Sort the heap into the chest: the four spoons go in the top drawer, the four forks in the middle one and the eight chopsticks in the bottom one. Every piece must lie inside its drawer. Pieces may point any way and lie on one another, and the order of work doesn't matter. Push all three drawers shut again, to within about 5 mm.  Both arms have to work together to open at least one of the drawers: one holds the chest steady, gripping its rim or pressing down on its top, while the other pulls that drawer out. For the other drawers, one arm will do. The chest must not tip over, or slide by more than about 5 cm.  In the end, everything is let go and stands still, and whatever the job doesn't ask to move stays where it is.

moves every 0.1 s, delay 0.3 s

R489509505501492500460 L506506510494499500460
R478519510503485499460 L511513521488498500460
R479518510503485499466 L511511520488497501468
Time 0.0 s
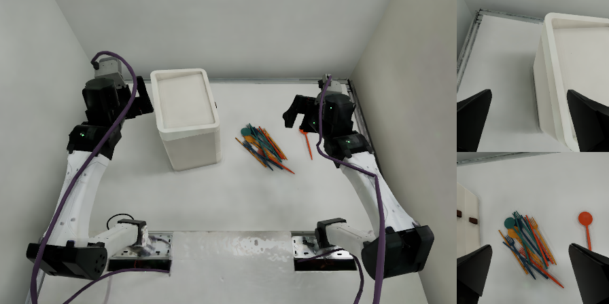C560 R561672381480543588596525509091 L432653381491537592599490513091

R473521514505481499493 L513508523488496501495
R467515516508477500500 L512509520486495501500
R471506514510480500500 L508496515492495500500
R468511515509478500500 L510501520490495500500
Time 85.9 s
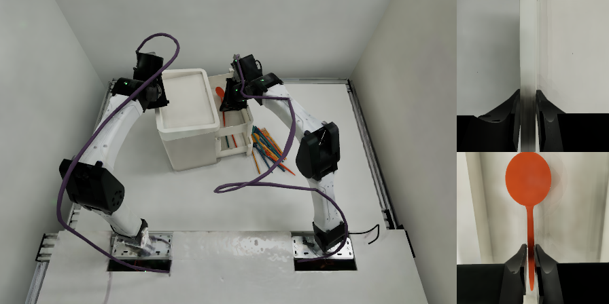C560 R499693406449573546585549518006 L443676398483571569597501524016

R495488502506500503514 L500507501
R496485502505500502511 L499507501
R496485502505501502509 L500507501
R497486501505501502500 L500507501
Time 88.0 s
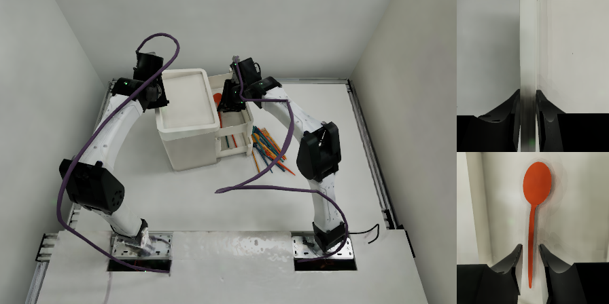C560 R498694407448571548585549519017 L443676398483571569597501524016

R498494500 L499507501
R499495500 L499507501
R499496500 L500507501
R499495500 L500507501
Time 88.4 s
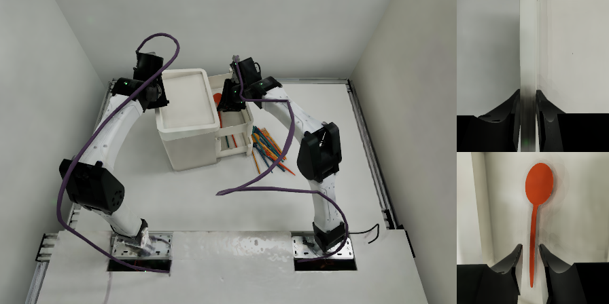C560 R497693406448570549585549519017 L443676398483571569597501524016

R499495500 L499507501
R499495500 L499507501
R499495500 L500507501
R499495500 L500507501
R499495500 L500507501
R499495500 L500507501
R501479501 L499507501
R503464501 L499507501
R511448504 L500507501
R518442506 L500507501
R532464507 L499507501
R543493508493499495500 L499507501
R542521507489498493500 L500507501
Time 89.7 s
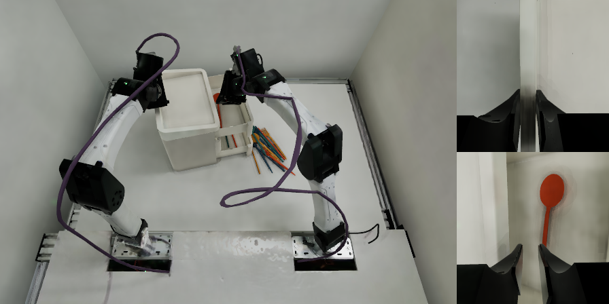C560 R497679407446566553583551522017 L443676398482571569597501524016

R542530506488497493500 L500507501
R540528505490495495500 L500507501
R537522504493494496500 L500507501
R535527500495490495500 L499507501
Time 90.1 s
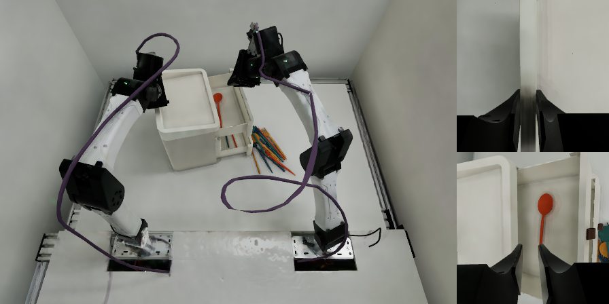C560 R509665411448563557584551520017 L443676398482571569597501524016

R536534495495488493500 L499507501
R532537489495486492500 L500507501
R525532484499483492500 L500507501
R519528481502481492500 L499507501
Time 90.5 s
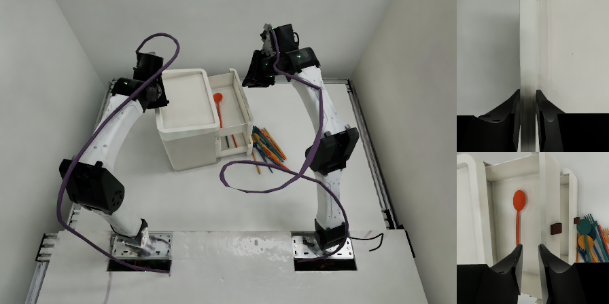C560 R521671413450569552586548518017 L443676398482571569597501524016

R513524480503481492500 L499507501
R511526482504480492500 L500507501
R511530484504480492500 L500507501
R511532484503481492500 L499507501
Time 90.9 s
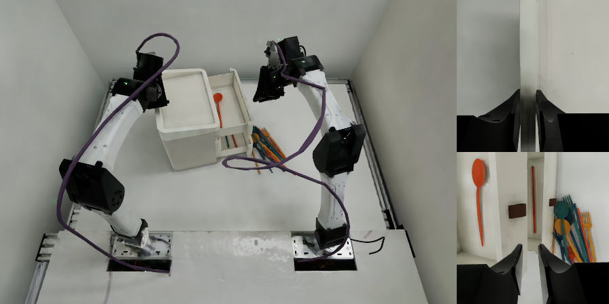C560 R530684407452577541588541525017 L443676398482571569597501524016

R512534483502481491500 L499507501
R512533484503481491500 L500507501
R512531484503482492500 L500507501
R513533484502482491500 L499507501
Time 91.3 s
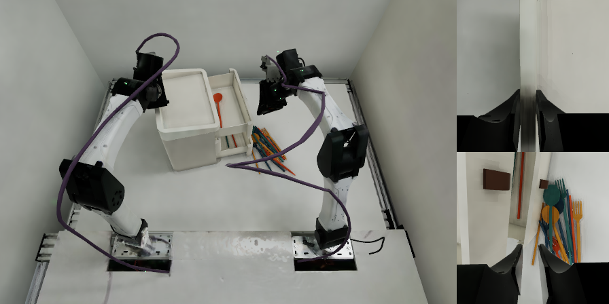C560 R533692402453582535587534537017 L443676398482571569597501524016

R515534485503482490500 L499507501
R515533486502483490500 L500507501
R514535487502485491500 L499507501
R510532491502487493500 L499507501
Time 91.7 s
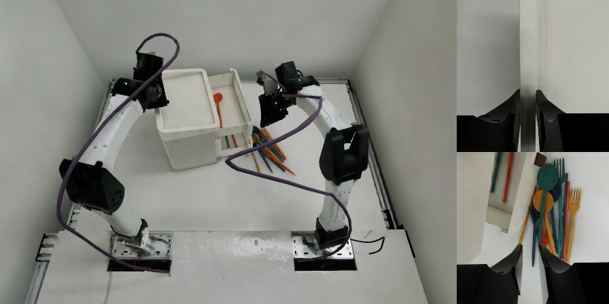C560 R537704395456586526582526551017 L443676398482571569597501524016

R508529494502490495500 L500507501
R505523496502491496500 L500507501
R503519499502494498500 L499507501
R501518500502495498500 L500507501
